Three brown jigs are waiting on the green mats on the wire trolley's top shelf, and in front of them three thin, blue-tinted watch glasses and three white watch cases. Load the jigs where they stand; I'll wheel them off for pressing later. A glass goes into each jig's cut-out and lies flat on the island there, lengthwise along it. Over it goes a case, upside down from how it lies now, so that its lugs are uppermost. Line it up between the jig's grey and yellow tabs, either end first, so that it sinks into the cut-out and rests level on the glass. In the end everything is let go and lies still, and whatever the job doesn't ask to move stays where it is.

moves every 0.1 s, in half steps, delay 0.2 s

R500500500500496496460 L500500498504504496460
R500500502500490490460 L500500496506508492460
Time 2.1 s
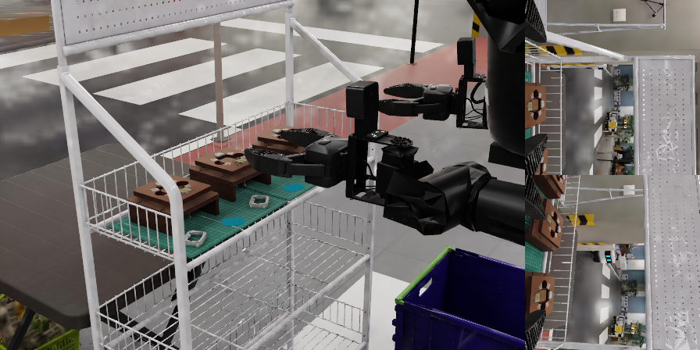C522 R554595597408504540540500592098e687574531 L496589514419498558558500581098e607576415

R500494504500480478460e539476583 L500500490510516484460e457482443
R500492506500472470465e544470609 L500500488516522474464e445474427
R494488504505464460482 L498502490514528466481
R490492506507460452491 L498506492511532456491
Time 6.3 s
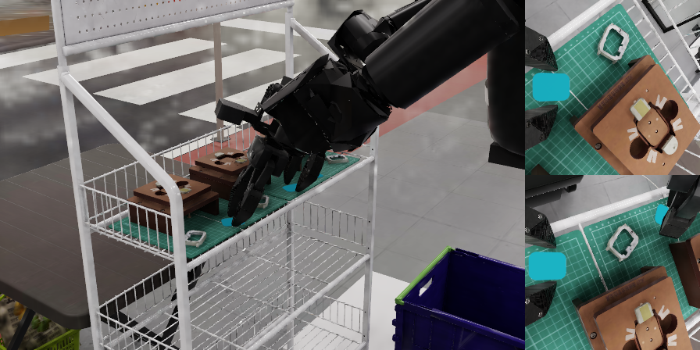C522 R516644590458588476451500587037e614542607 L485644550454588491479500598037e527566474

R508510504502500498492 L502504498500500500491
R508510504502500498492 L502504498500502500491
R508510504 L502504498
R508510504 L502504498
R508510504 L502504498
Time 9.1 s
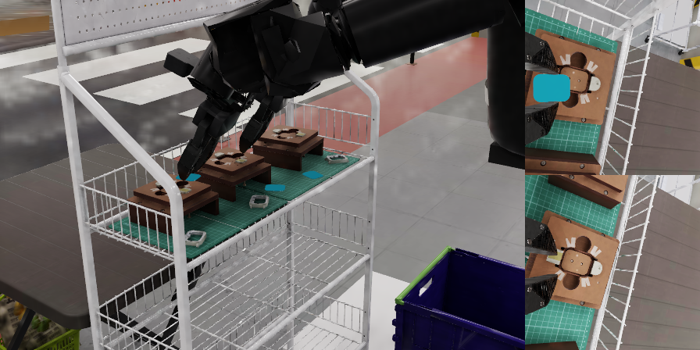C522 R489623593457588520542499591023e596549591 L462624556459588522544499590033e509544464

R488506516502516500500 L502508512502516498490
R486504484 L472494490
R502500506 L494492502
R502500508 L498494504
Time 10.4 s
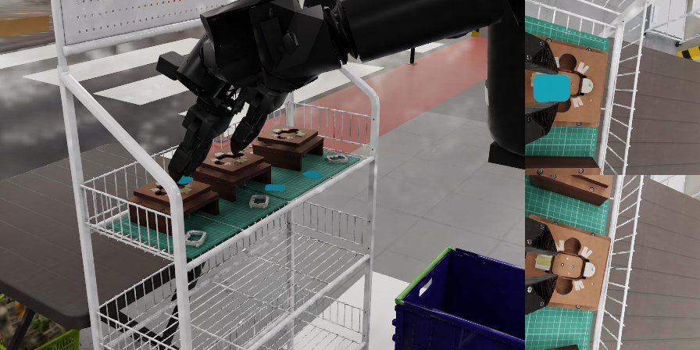C522 R487624593458588522547500589023e593549588 L461624556459588523548499588033e509542465

R538494491500484500516 L494500502500508500490
R562502487500480500506 L488500500498510500490
R584534487500478498500 L480500500498510502490
R590552485500478500500 L478500502500512502490
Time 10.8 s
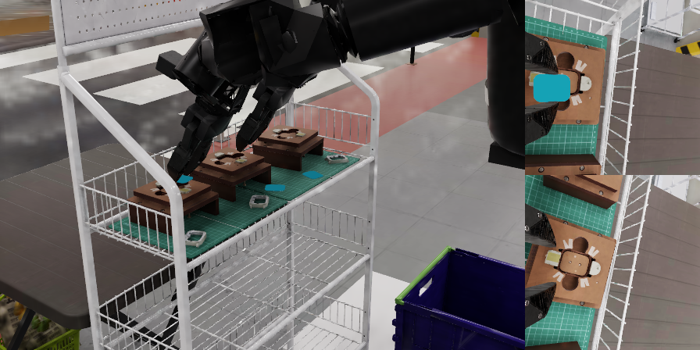C522 R492622592456588519539500592044e598550591 L460624556460588525551499586033e509541465

R568568491500478498500 L482502500500510500490
R538574497500482498500 L484502498498508500490
R514552500500488498500 L492502500498508500490
R506538504500494498500 L496502498
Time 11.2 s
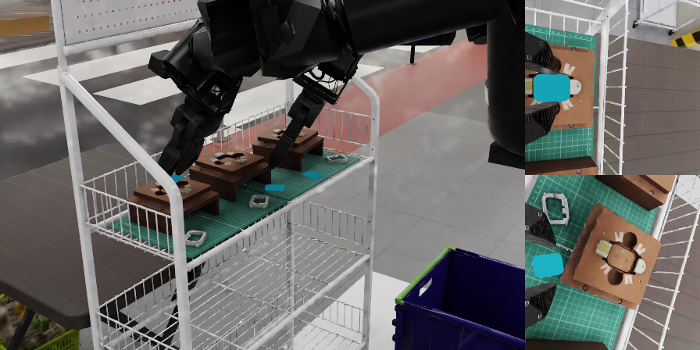C522 R506633591454588512525500597044e611554598 L456624557461588527557500582033e508539467

R498516502
R500504498
R500500496
hold
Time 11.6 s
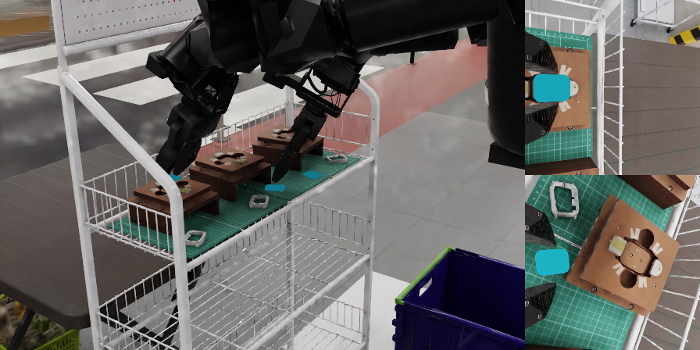C522 R507639592454588510522500598044e612555598 L455624557462588528559500581033e508538468

hold
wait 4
R498506498 L504506500500502500490
R498512496 L506510498
R500520496500498498500 L506516496500502500490
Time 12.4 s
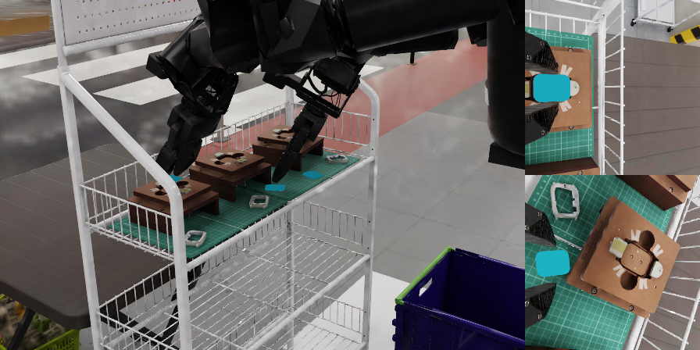C522 R507639592454588510521500598044e612555598 L455624557462588528560500580033e508538468

R502524496 L504520494
R502520498 L504520496
R500514498 L504518498
R502512500 L502516498
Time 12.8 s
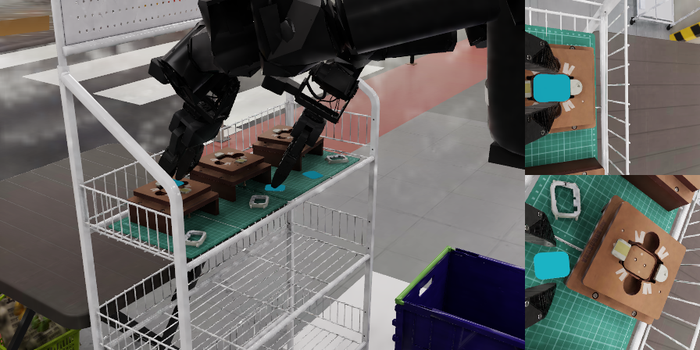C522 R507642591454588510520500598044e611556597 L456627557462588529561500579033e508539468

R502510500 L502514498
R502506500 L500510498
R502504498 L502508500
R502504498500500500479 L500506500
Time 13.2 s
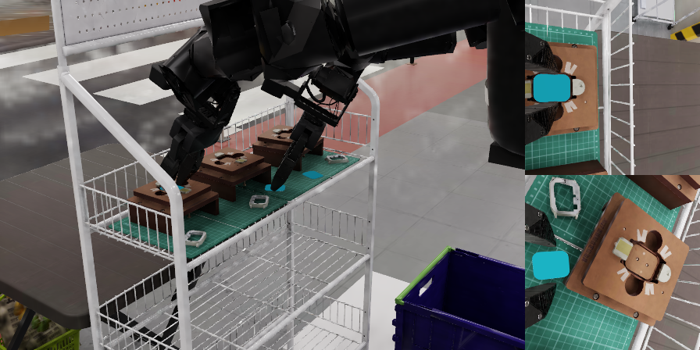C522 R507644591454588510520500598044e611556596 L456629557462588529561500579033e509540468

R502504498500500500479 L502504500
R502504498500500500484 L500504498
R502504500500500500494
R504504502
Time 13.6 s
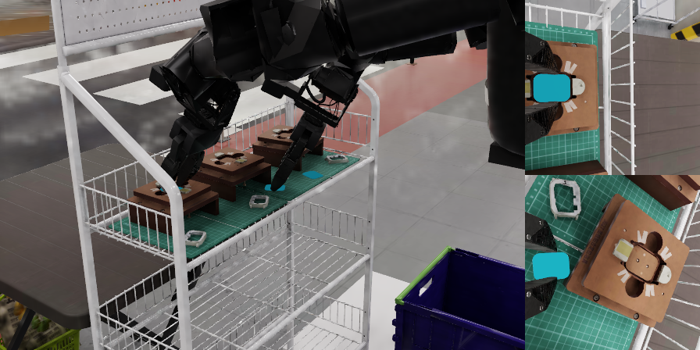C522 R506644591454588510520500598029e611556596 L456630557462588529561500579033e509540468

R504504502
R504502502
R502502502500500498507
R502502502
R502502502
R502502502
R504502502
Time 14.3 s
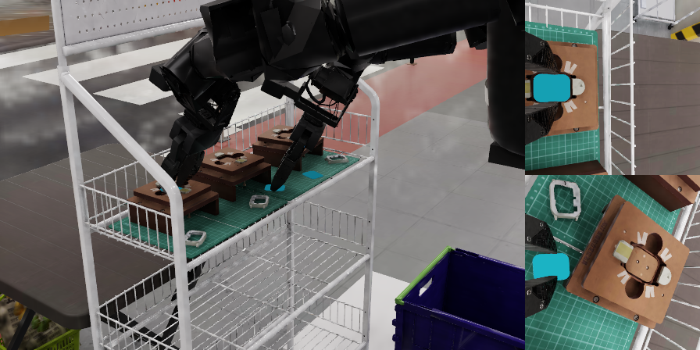C522 R506644591454588510520500598028e610556596 L456630557462588529561500579033e509540468

R504502502
R502502502
R502502502
R502502502
R502502502
R502502502
R504502502
R504502502
R502502502500500500518
R502500502500500500518
R504500504500502500514
R502500502500500500505
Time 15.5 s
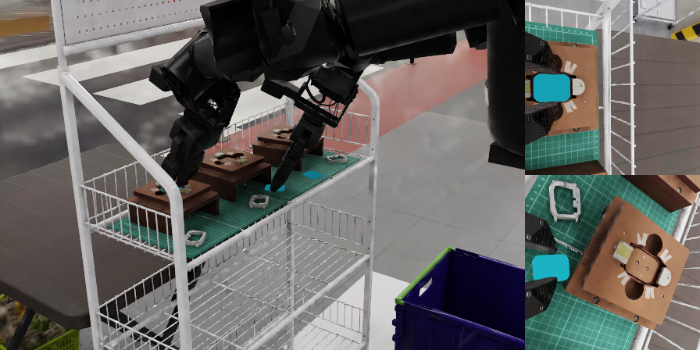C522 R506644590454588509520500598035e611556596 L456630557462588529561500580033e509540468

R496486496
R496472498
R494464500
R492464502
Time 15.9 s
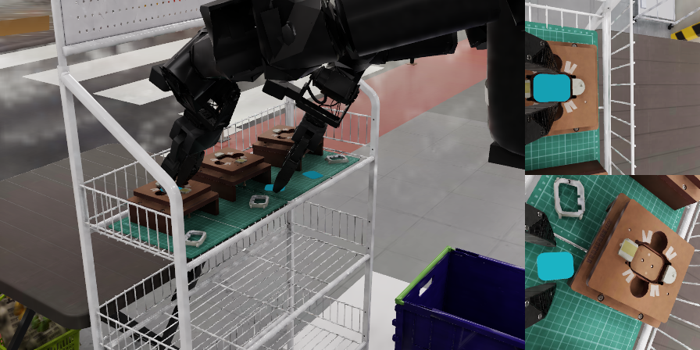C522 R508644591455589510520500598044e611556597 L456630557462588529561500580033e509540468

R494476502
R494488502
R496494502
R496494500
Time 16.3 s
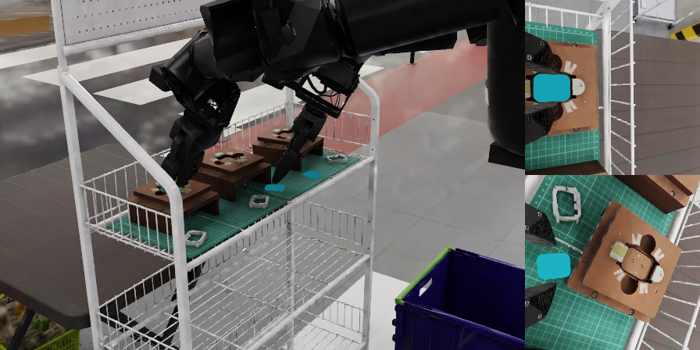C522 R507639591455589510520500598044e611555598 L456630557462588529561500580033e509540468

R496494500
R496494500
R496494500
hold
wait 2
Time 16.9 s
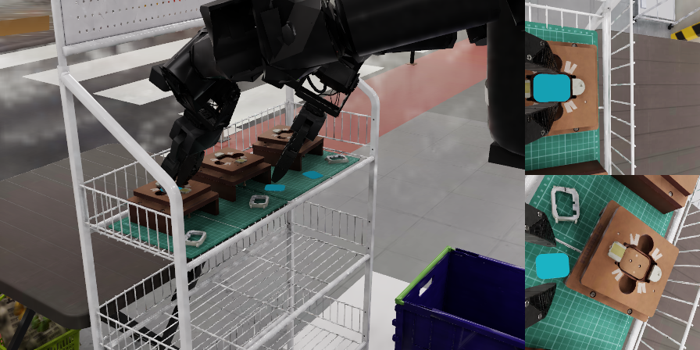C522 R507638591454588510520500598044e611555598 L456630557462588529561500580033e509540468

hold
R500508502500502500500
R500516502
R502524500500504500500
R504530498
R506528496
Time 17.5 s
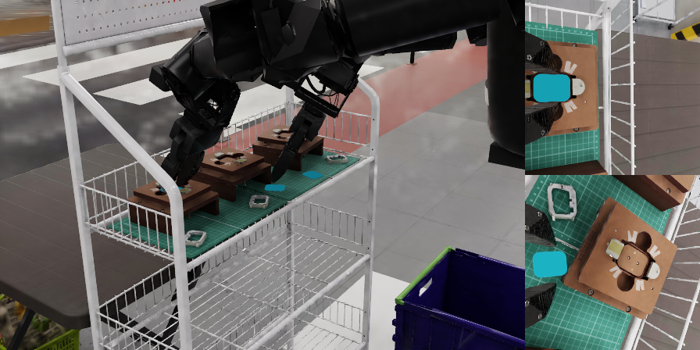C522 R506639592454588510521500598044e611555598 L456630557462588529561500580033e509540468

R504522498
R502516496
R504512498
R504508496500500498480
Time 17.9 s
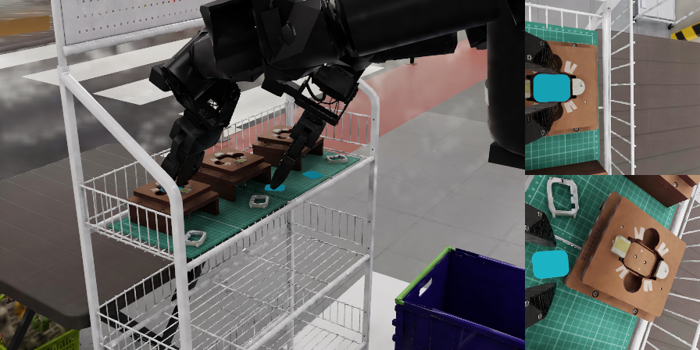C522 R506643592454588511522500597044e611557596 L456630557462588529561500580033e509540468

R504508498500500498480
R502506498500500500484
R504506502500500500494
R504506504
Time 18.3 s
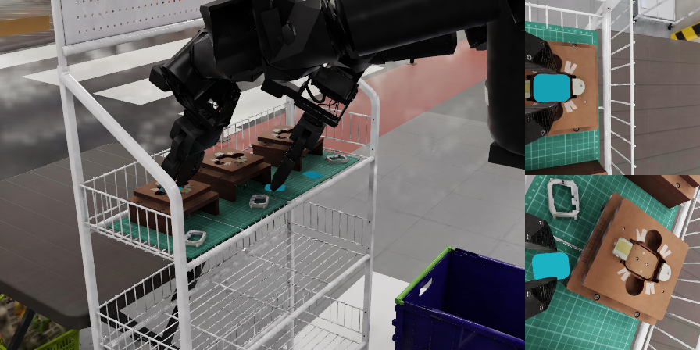C522 R506643591454588510522500598029e611557596 L456630557462588529561500580033e509540468

R504506504
R504506504
R504504504
R504504504
R504504504
R504504504
R504504504
R504504504
R504504504
R504504504
R504504504
R504504504
R504504504
R504504504
R504504504
R504502504502500498519
R504500504500500498519
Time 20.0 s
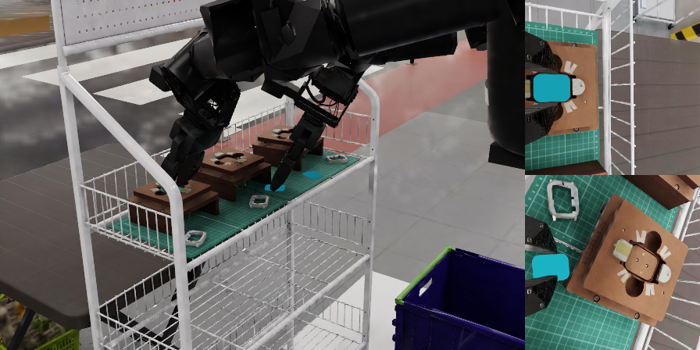C522 R506644591454588510522501598026e611557596 L456630557462588529561500580033e509540468

R504502504500500498515
R500498500500500500506
R498484494
R496472492
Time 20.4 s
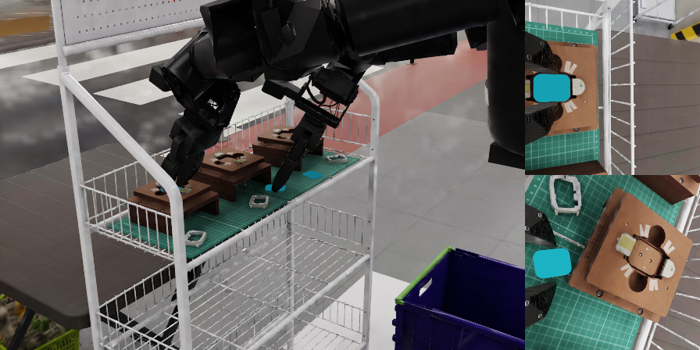C522 R507644592455589511523499597044e611557596 L456630557462588529561500580033e509540468

R492464494
R490462496
R492474496
R494486494
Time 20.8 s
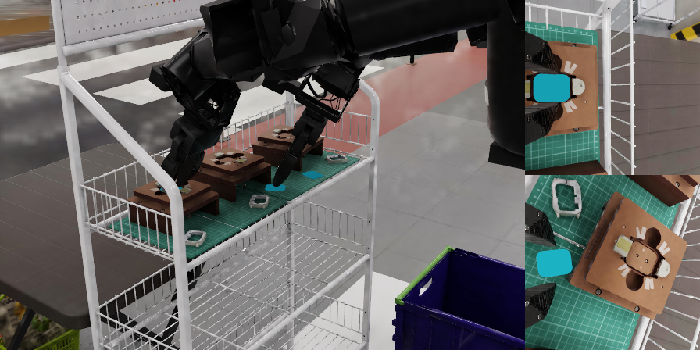C522 R508641592455589511522499597044e611556597 L456630557462588529561500580033e509540468

R496492494
R494492494
R494492494
R494492494
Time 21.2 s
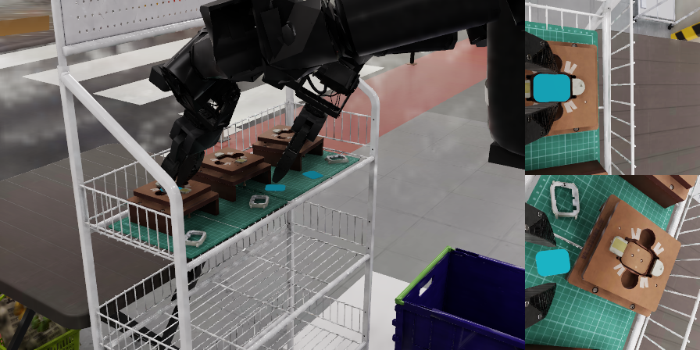C522 R508639592455589511522499597044e611555598 L456630557462588529561500580033e509540468

R496494496
R498496496
hold
hold
hold
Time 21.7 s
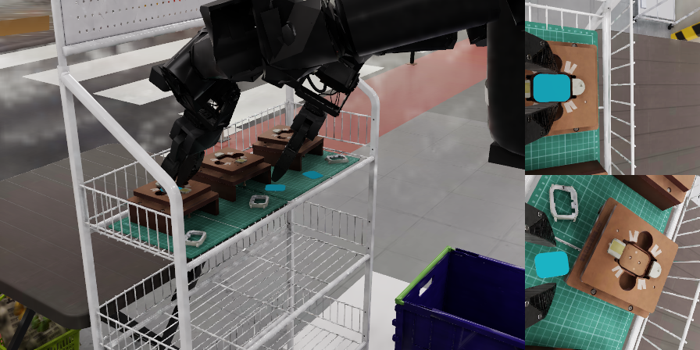C522 R507638591455588511522500597044e611555598 L456630557462588529561500580033e509540468

hold
R500508500500496500500
R500518500500494500500
R504526504
R502526502500496500500
R502524498
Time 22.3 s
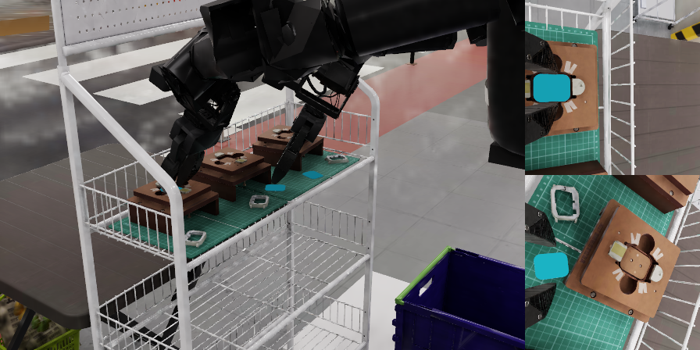C522 R507640591454588509520500598044e611555598 L456630557462588529561500580033e509540468

R504522500
R504516498
R504512500
R504508500500500498479
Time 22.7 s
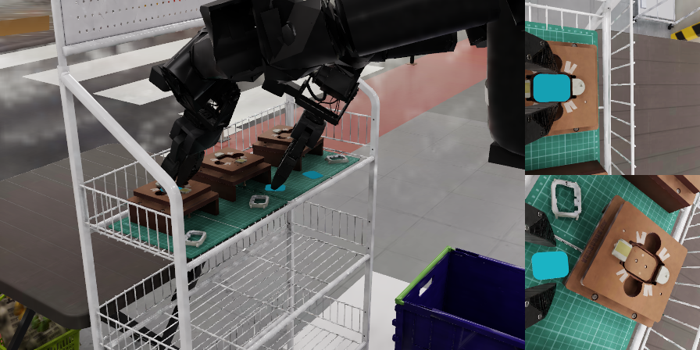C522 R507643591453588508518500598044e611556597 L456630557462588529561500580033e509540468

R502506500500500500479
R502506500502500500484
R504506500502500500491
R504506498500500498491
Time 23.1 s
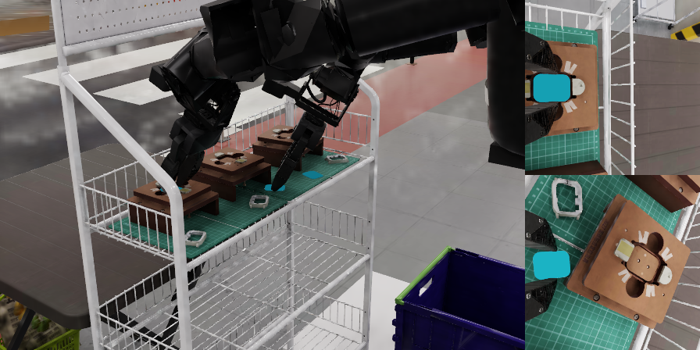C522 R507644591453588508518500598033e611556597 L456630557462588529561500580033e509540468

R502504498500500498491
R502504498
R502504498
R502504498
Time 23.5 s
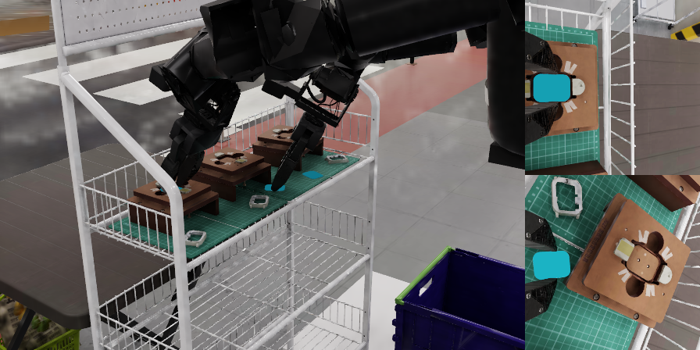C522 R507644591454588509518500598033e611556597 L456630557462588529561500580033e509540468

R502504498
R502504498
R502504498
R502504498
R502504498
R502504498
R502504498
R502504498
R502504498
R502504498
R508492496 L502500498500502500514
R512480492 L502500498500502500511
R516448488500506502490 L500500500500500500509
R518420484500514502490 L500496504
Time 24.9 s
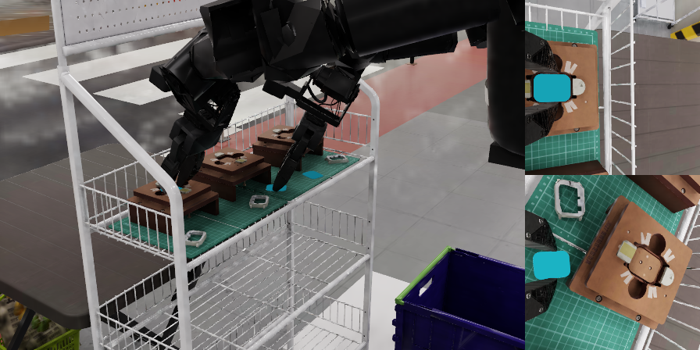C522 R508643590454589509518500598033e611556597 L456630556462588529561500579038e509540468

R484404486500530502490 L500482502
R448398493500544502490 L500468502
R404438505498546504494 L512458492
R376480530498546504500 L526454484
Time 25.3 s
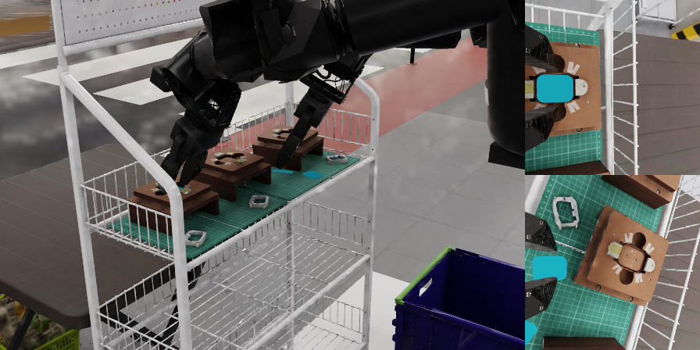C522 R508628589457589517535499594028e611556597 L457629556462588528561501579043e509540467

R399508537500544500500 L542462475
R500500500500500500500 L500500500500500500500
R500500500500500500500 L500500500
R486506516502512500500 L502490492
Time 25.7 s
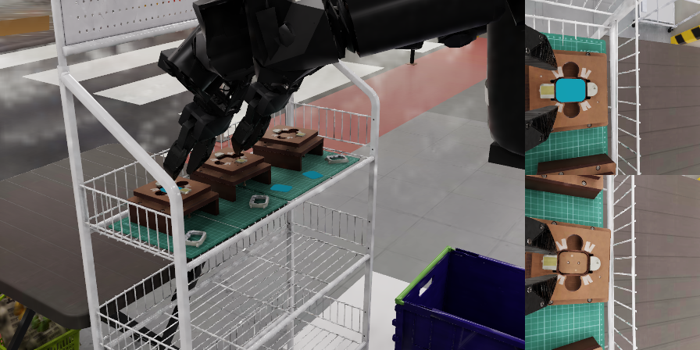C522 R491623590460588525556501583024e594553585 L461623553463588529561500579043e507539459

R480492494 L502490498
R498496506 L502496502
R500498506 L500496502
R498496506 L498496500
